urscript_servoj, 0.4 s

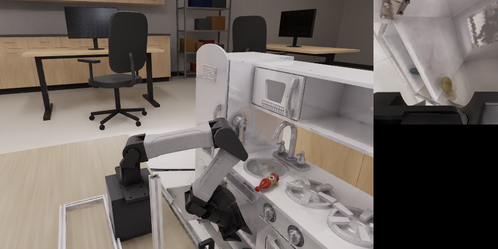R joints -21 169 46 82 -18 -82, 359 -123 45, 78 4 -62, 59 -36 72, 47. Camera -117 -695 734, 38 86 -35, 92 -40 0
servoj([-0.3644, 2.9554, 0.8067, 1.4337, -0.3210, -1.4369])
rq_move(93)

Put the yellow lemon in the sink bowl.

servoj([-0.3279, 2.9777, 0.8531, 1.4145, -0.2907, -1.4448])
rq_move(94)
